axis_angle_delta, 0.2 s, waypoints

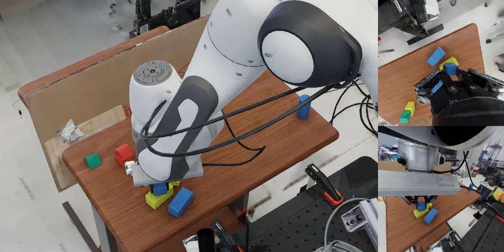R 500 188 46, 0 0 -100, 33 94 0, 30. Camera -157 516 1095, 56 -34 -76, -53 -85 0

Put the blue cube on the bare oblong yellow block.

position: 0.0 -0.1 -0.1; rotation: -0.69 0.65 -0.30 0.5; gripper: 0.0
